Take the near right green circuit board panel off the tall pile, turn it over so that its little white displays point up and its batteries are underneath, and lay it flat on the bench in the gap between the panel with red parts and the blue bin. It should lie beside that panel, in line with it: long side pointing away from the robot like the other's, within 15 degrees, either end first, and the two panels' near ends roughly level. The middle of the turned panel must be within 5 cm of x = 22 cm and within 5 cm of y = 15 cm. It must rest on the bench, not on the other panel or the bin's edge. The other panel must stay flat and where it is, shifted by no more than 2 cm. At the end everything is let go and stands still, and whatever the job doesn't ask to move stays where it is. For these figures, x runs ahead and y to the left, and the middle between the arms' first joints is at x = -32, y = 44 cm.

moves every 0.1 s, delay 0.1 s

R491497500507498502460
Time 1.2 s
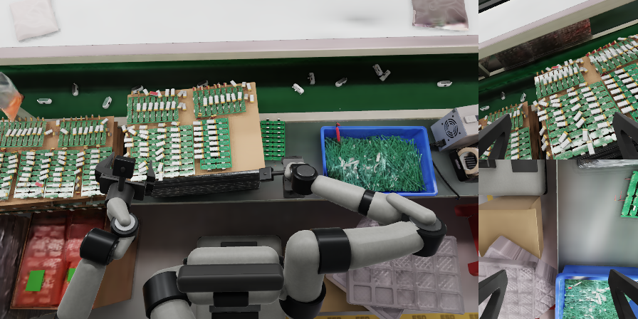C571 R535770320500600498498502600089e590681270 L425697316501539592595528487089e406689192

R481492501515496504460
R476491497517494504460
R479493498516495504463e499493495
R479492500517495504479e496489498
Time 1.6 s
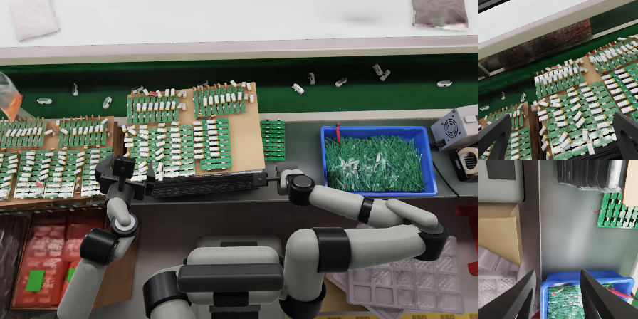C571 R528768320495598517493483598032e591680267 L425697316501539592595528487089e406689192

R477489503518495505493
R475489506519494505500
R473492502517494505500
R472491502517493505500
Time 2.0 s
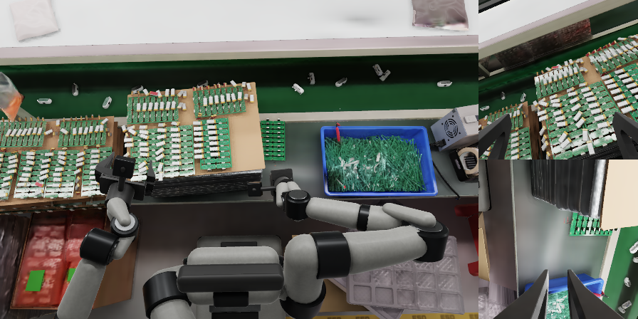C571 R522766320488591540490459591017e590679267 L425697316501539592595528487089e406689192

R472490505518493505500
R473492503518494505500
R473494502518494505500e493516517
R474498500516494505500e493520517
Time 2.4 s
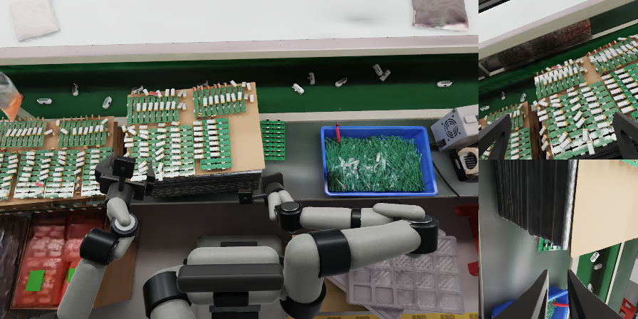C571 R512763321478576561486436575017e588683271 L425697316501539592595528487089e406689192

R476497504517494504500
R475496505518494505500
R475500501516494505500
R475501502516495505500e495542504
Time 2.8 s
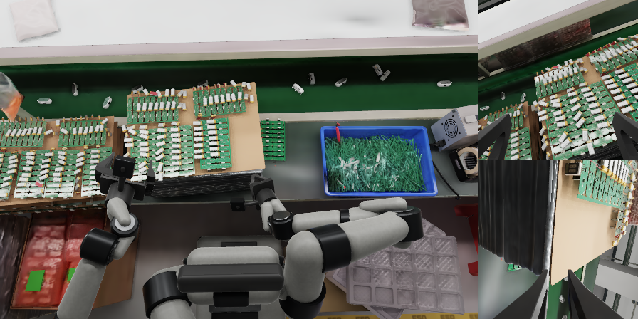C571 R503761322469557576485418556017e586693276 L425697316501539592595528487089e406689192

R475501502517495505500e496547497
R478503502515496505500
R482503501512496504500
R484500503510497503500
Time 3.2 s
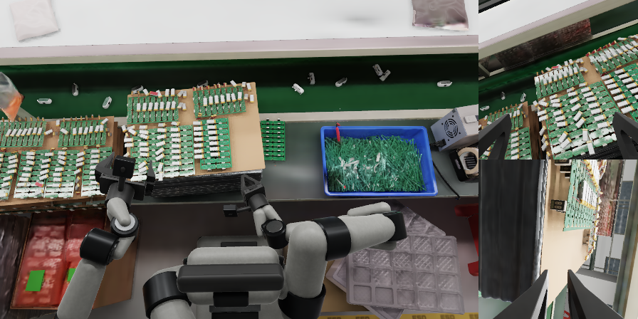C571 R495762323460537584487407535017e584708276 L425697316501539592595528487089e406689192

R489499502506498502500
R490499502505498502500
R491498503506498502500e499517492
R491499503506498503500e499519490
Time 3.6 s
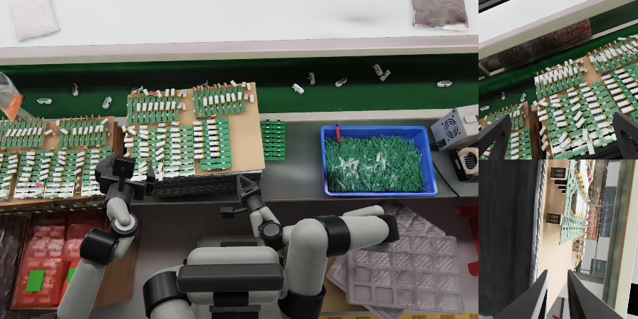C571 R491762324457528586488404525017e582714275 L425697316501539592595528487089e406689192

R493502500503499502500
R495503501503499501500
R493499503504499501500
R492497503505499502500e498516489
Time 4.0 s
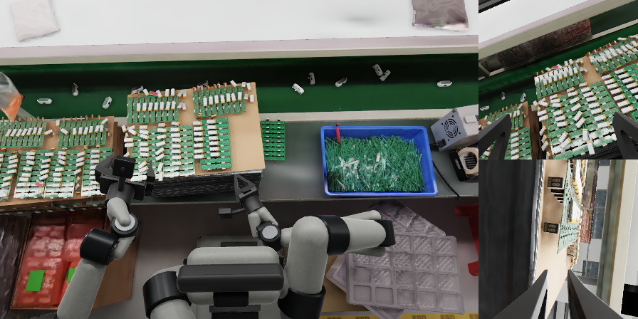C571 R489763324455523586489403520017e582719272 L425697316501539592595528487089e406689192

R493497502504499502500e500517485
R497503499
R499502498
R498498500
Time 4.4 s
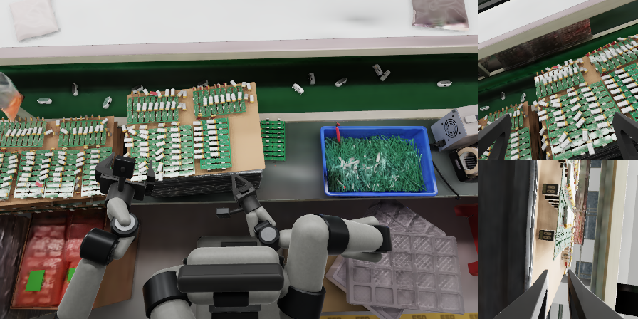C571 R487762324454518587491402515017e582724269 L425697316501539592595528487089e406689192

R499498501
R499498501
hold
hold
